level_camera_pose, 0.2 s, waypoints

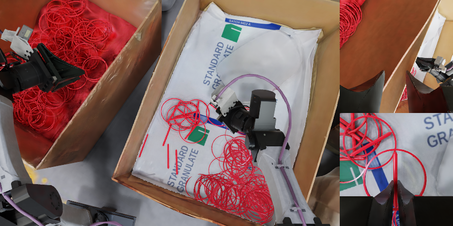R 164 873 154, -51 71 48, 64 -6 76, 5. L -244 702 230, 63 57 53, 59 -79 16, 32. Camera 1097, 0 98 17, 100 0 0
R541718289449571548564494576005 L439676307563557553559421516032

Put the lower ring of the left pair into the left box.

R536706290449566555570495571000 L447665303565554553564423500033
